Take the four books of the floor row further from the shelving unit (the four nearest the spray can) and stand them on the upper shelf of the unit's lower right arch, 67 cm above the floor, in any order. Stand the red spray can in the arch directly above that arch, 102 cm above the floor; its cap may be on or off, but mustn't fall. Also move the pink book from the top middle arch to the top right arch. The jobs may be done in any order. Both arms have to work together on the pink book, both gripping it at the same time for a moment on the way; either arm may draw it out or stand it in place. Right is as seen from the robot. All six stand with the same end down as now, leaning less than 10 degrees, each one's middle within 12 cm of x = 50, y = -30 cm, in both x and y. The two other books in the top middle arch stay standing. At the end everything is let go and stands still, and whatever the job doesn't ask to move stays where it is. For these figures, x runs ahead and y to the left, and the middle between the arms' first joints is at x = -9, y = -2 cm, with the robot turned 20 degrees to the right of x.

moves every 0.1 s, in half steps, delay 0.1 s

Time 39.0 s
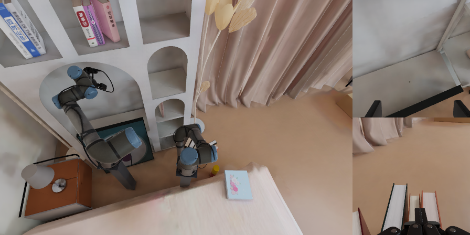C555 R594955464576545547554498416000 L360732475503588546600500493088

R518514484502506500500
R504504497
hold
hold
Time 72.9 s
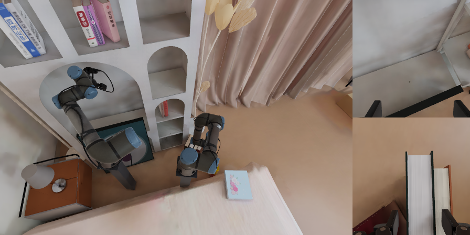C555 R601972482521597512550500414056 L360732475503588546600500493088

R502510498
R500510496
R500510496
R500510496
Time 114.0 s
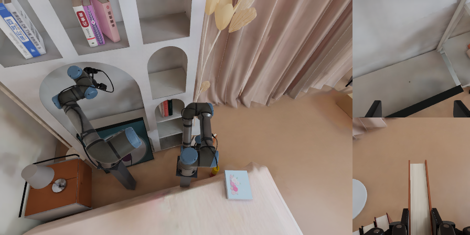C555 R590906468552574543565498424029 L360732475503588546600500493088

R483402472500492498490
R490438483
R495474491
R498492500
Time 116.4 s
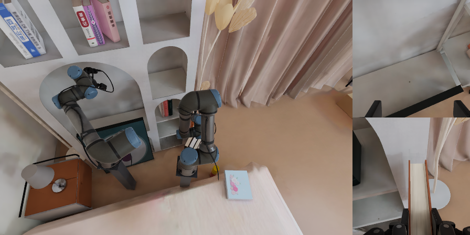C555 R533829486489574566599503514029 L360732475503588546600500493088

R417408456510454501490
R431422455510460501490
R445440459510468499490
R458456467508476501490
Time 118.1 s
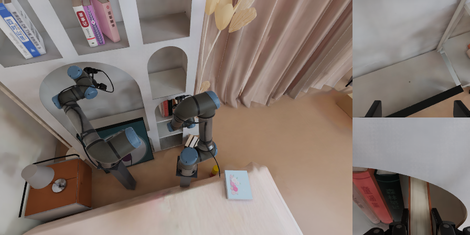C555 R500810506476566571595500531029 L360732475503588546600500493088

R492504513
R500502500
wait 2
R500504498
R500512498
R500514500
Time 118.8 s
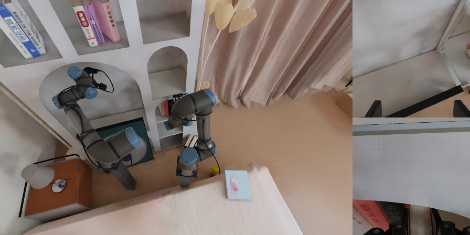C555 R497810510478566572596501528029 L360732475503588546600500493088

R500510500
hold
hold
hold
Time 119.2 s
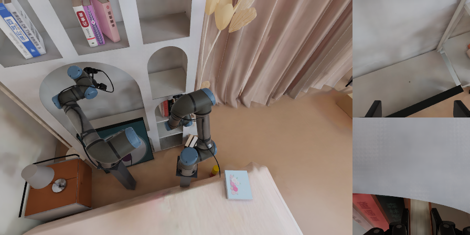C555 R497812510478566572596501528029 L360732475503588546600500493088

hold
R500498500500500500516
R500498500500500500516
R500498500500500500516
R500498500500500500509
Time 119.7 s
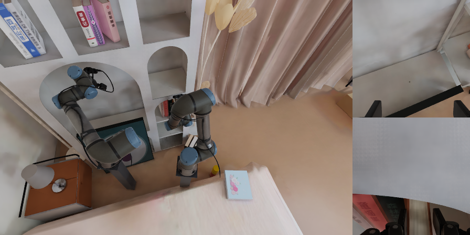C555 R497812510478566572596501528040 L360732475503588546600500493088

hold
hold
hold
hold
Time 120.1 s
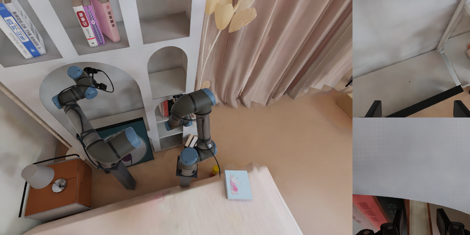C555 R497812510478566572596501528045 L360732475503588546600500493088

R500506498
R501520494
R502542486504498500500
R505562478
R508574467506498501500
R511576459506498501500
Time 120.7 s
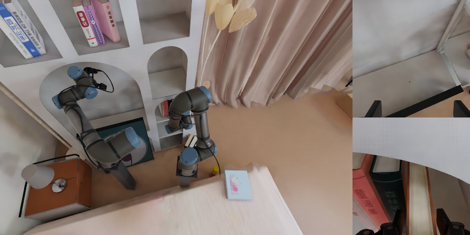C555 R497819507477564574596501529045 L360732475503588546600500493088

R514572449508496501500
R516564448508496501500
R517554446506496501500
R516542452506498501500
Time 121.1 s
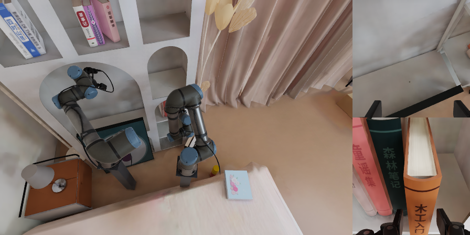C555 R500831499475560576595500531045 L360732475503588546600500493088

R515530460
R509518473
R504508486
R500504496
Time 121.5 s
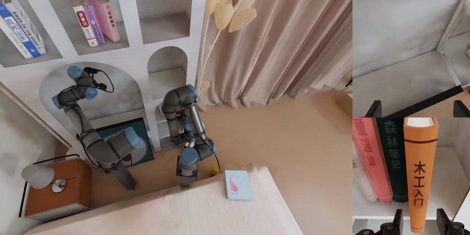C555 R502836492474558578595500532045 L360732475503588546600500493088

hold
hold
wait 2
R500500500502500500460
R500500500502500502460
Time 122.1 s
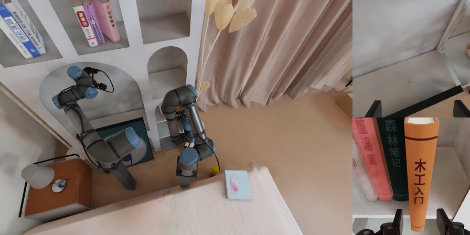C555 R502836492474558578595500532044 L360732475503588546600500493088

R500500500500500500460
R500500500500500500474
R500498500500500500491
hold
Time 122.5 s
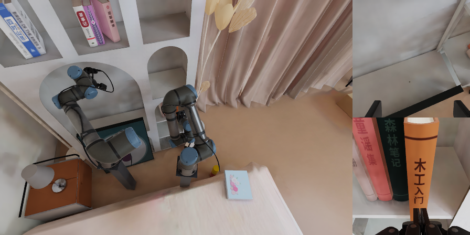C555 R502836492474557578595500532002 L360732475503588546600500493088

hold
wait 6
R497506510
R494512519
R491514527500502500500
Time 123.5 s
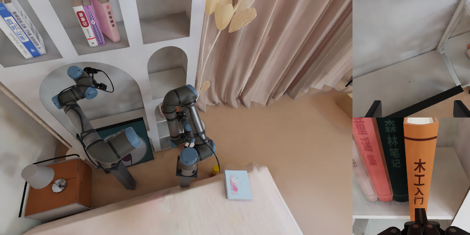C555 R502836493474557578595500532000 L360732475503588546600500493088

R491510527
R490506529
R488502531
R488502531502502500500
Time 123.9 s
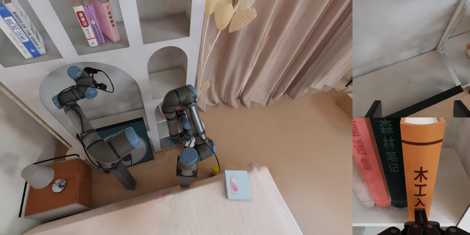C555 R500838498475557578595500531000 L360732475503588546600500493088

R488500531
R490502531
R490502531
R490502533
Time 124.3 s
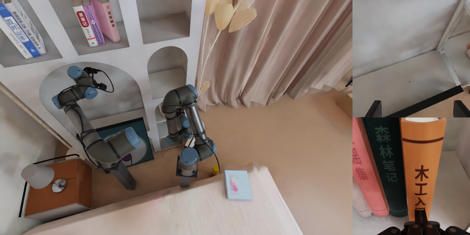C555 R499838503476557579596500530000 L360732475503588546600500493088

R490500533
R490500531
R490500531502502500500
R488502531
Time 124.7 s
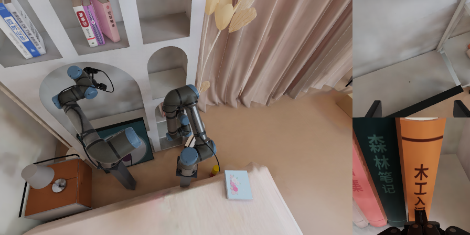C555 R497838509476557579596500530000 L360732475503588546600500493088

R490502529
R492504519
R494502517
R494500519
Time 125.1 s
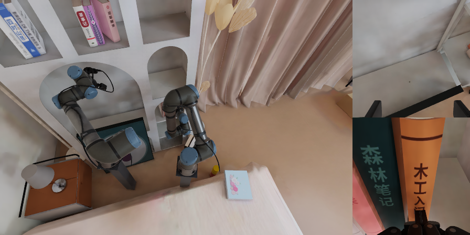C555 R496839514476556579596500529000 L360732475503588546600500493088

R494500517
R500494500
R504488484
R504480480
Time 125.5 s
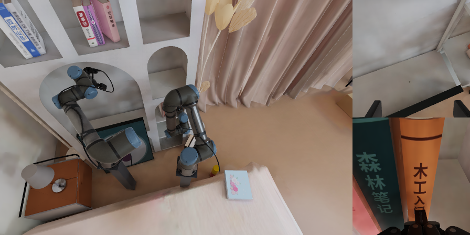C555 R495838515476556579596500529000 L360732475503588546600500493088

R502474484
R501470488
R501470488
R501482492
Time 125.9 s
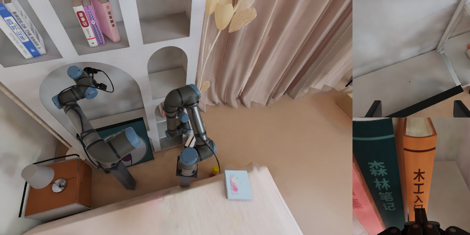C555 R496833512476556579596500529000 L360732475503588546600500493088

R500494496
hold
hold
R500508498498502502500
R503524494494506503500
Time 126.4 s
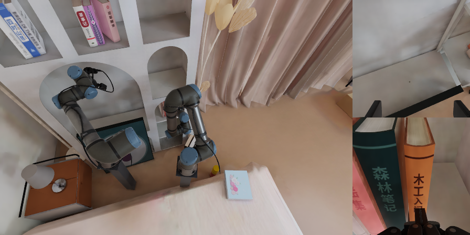C555 R496832511476556579596500529000 L360732475503588546600500493088

R508550487485510508500
R515576478477516509500
R522598468468522514500
R527616459462528514500
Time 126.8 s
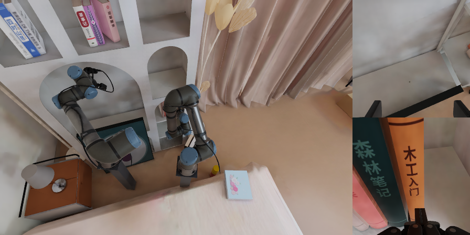C555 R498841509479563575598507521000 L360732475503588546600500493088

R533630446458534517500
R538638434456540515500
R546644423454546515500
R551646411452548512500
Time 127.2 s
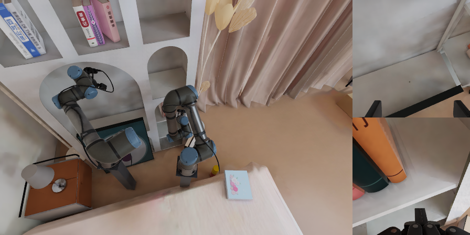C555 R504865498487579560598520495000 L360732475503588546600500493088

R556642400454552511500
R557634392455554507500
R558626384457556503500
R559616382458556499500
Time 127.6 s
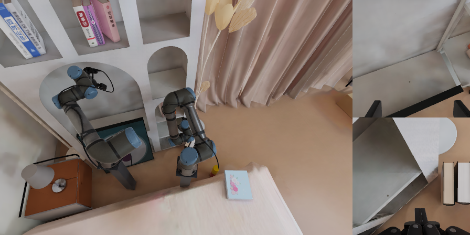C555 R515890480498593537589518457000 L360732475503588546600500493088

R557604382462554497500
R554588386466550494500
R549574395471546492500
R544560405475540493500
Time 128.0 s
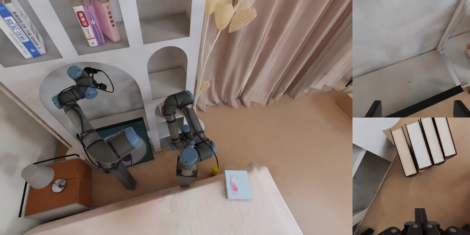C555 R525908459509599513569503428000 L360732475503588546600500493088

R536546422479534493500
R527534441485524494500
R516520464491514495500
R508510483496506498500
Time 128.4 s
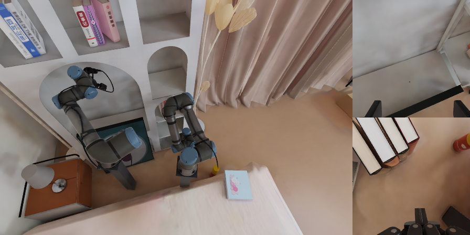C555 R531916446514599498553491416000 L360732475503588546600500493088

R501502494
R500500498
hold
hold
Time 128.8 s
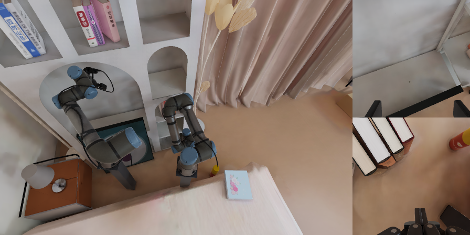C555 R531917444515599497552490415000 L360732475503588546600500493088

hold
R502506500
R510524497497506494500
R521550494494514487500
R533574490490524479500
R542592487489530474500
R553608482490534467500
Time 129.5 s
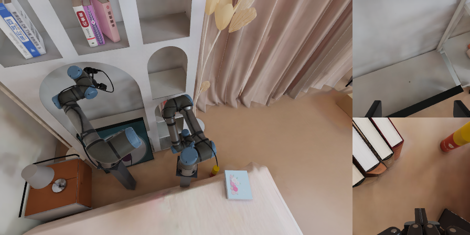C555 R536926443523597491541482411000 L360732475503588546600500493088

R561618475491538461500
R572624468491538455500
R577624465492538451500
R581622459494536447500
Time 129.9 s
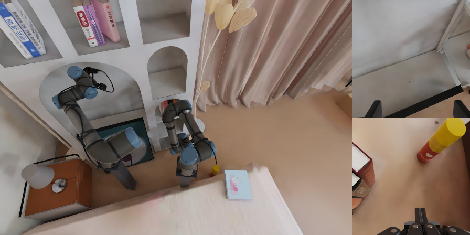C555 R547948439543587477513469406000 L360732475503588546600500493088

R584614456499534443500
R584606454503528442500
R582596456505524440500
R580586455507518442500
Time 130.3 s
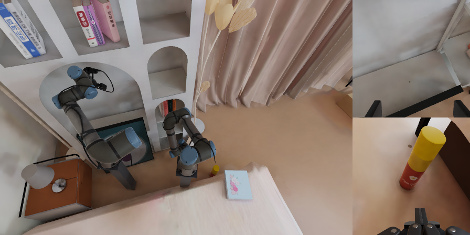C555 R563968431565567466482470406000 L360732475503588546600500493088

R576574457511514445500
R572564458512508449500
R563554463511504455500
R556546469511500461500
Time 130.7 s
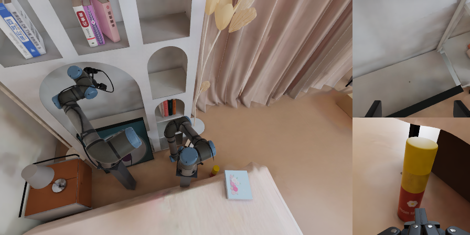C555 R576982424582544463466485407000 L360732475503588546600500493088

R548536474510498467500
R539528479509498473500
R528520483506498481500
R517512490503498488500
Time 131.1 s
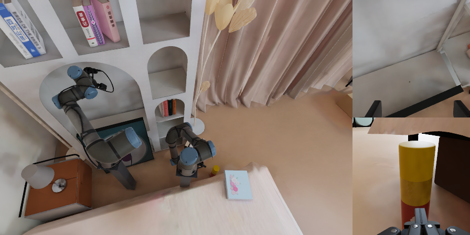C555 R585988420590529466465498406000 L360732475503588546600500493088

R507504493
R502502498
R500500498
hold
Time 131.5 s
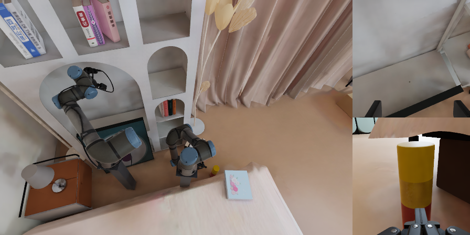C555 R586989419591526467466500406000 L360732475503588546600500493088

hold
hold
hold
R510506497500500500540
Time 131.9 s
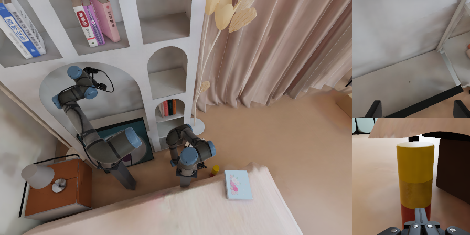C555 R586989419591526467466500406000 L360732475503588546600500493088

R521508494500500500540
R529512491500500500540
R529510489500500500540
R529512489500500500540
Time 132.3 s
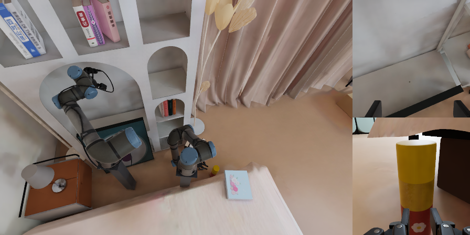C555 R590990418591526467466500406035 L360732475503588546600500493088

R529510489500500500540
R529510489500500500532
R529510489500500500519
R529510489500500500506
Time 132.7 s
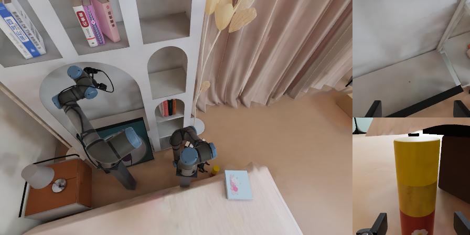C555 R595992416591526467466500406084 L360732475503588546600500493088

R529510489
R529510489
R529512489
R529510489
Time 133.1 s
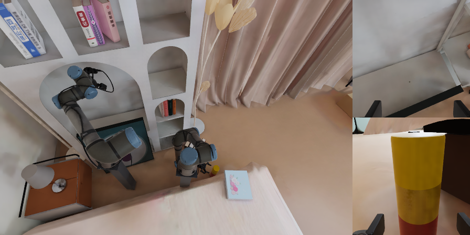C555 R600994414591526467466500406087 L360732475503588546600500493088

R529508489
R519504494
R517506494
R517506494
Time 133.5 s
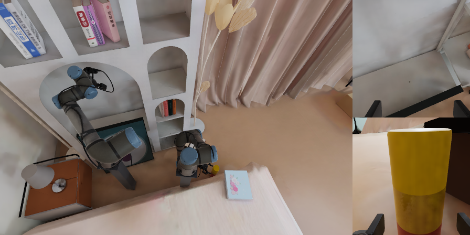C555 R605996413591526467466500406087 L360732475503588546600500493088

R521506490
R519504492
R517504492
R517504494
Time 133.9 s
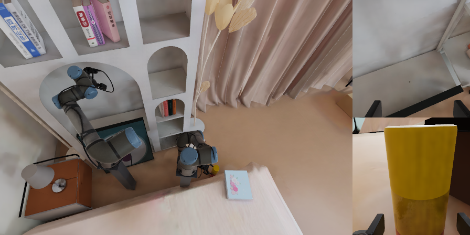C555 R608997411591526467466500406087 L360732475503588546600500493088

R515502494
R513502495
R511502495
R511504495
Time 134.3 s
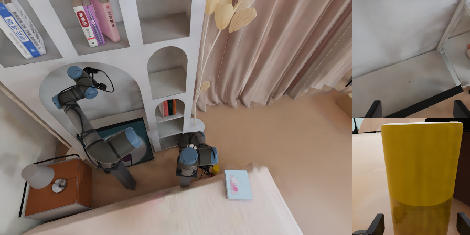C555 R610997411591526467466500406087 L360732475503588546600500493088

R511502495
R509502495
R508502497
R506502497
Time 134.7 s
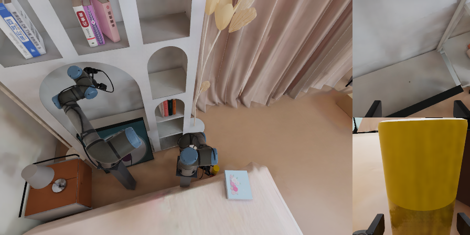C555 R612998410591526467466500406087 L360732475503588546600500493088

R506502497
R506500497
R506502497
R506502499
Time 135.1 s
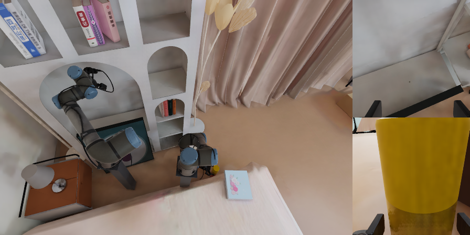C555 R613998409591526467466500406087 L360732475503588546600500493088

R504502498
R506500497
R506500497
R506502497
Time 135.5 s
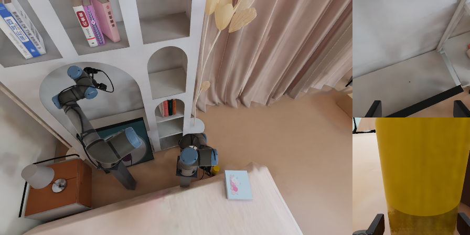C555 R614998409591526467466500406087 L360732475503588546600500493088

R504502498
R504502497
R506500497
R506500497
